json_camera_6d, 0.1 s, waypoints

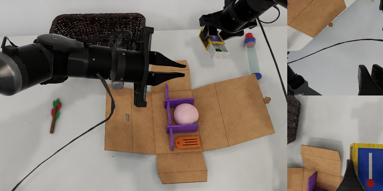R 186 -160 646, -25 24 94, 96 -3 26, 44. L 65 -49 472, 93 3 36, 9 -98 -16, 10. Camera 625, -5 -50 -86
{"right": {"position": [0.186, -0.160, 0.646], "rotation": [-0.092, -0.971, 0.222, 0.964, -0.031, 0.265], "gripper": 0.044}, "left": {"position": [0.065, -0.049, 0.472], "rotation": [-0.350, -0.180, 0.919, 0.091, -0.983, -0.158], "gripper": 0.010}}

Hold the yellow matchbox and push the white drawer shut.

{"right": {"position": [0.184, -0.163, 0.620], "rotation": [0.246, -0.931, 0.269, 0.954, 0.281, 0.101], "gripper": 0.040}, "left": {"position": [0.095, -0.080, 0.499], "rotation": [-0.381, 0.192, 0.904, -0.081, -0.981, 0.174], "gripper": 0.000}}
